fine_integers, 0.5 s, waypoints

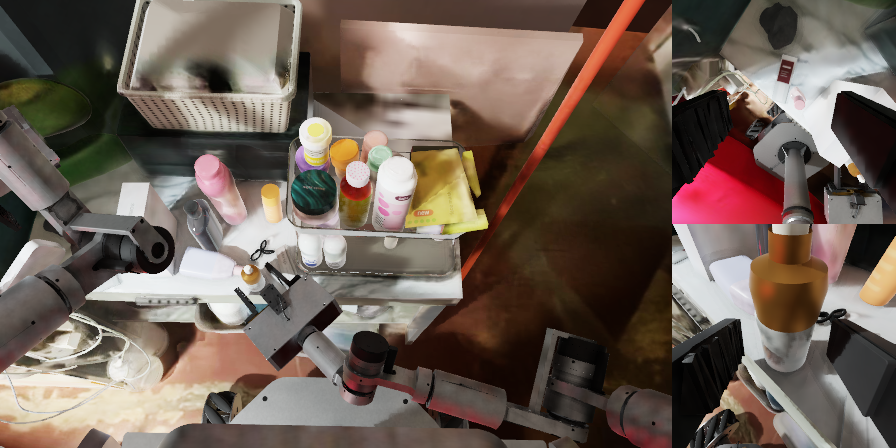R 276 147 29, 64 60 -48, 69 -72 1, 60. L 339 456 233, -3 3 -100, 66 -75 -4, 72. Camera 35 0 933, 37 1 -93, 2 -100 0
27620,14673,2894,-22470,-9101,-13436,6046,33890,45615,23281,-29039,-11008,229,7188

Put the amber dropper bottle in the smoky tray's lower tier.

28675,16135,2710,-22385,-9000,-13449,6002,33880,45630,23299,-29018,-11028,224,7188
